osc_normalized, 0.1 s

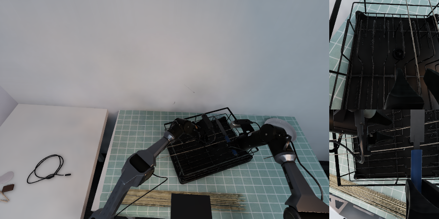R 325 -231 227, 24 30 -92, 26 -94 -23, 15. L 427 -138 130, 22 -62 -76, -93 -36 2, 36. Camera -50 53 925, 63 4 -77, 6 -100 0

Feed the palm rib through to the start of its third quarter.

[0.000, 0.000, 0.000, 0.000, 0.000, 0.000, 1.00, 0.001, 0.002, 0.003, 0.000, 0.000, 0.000, 0.40]
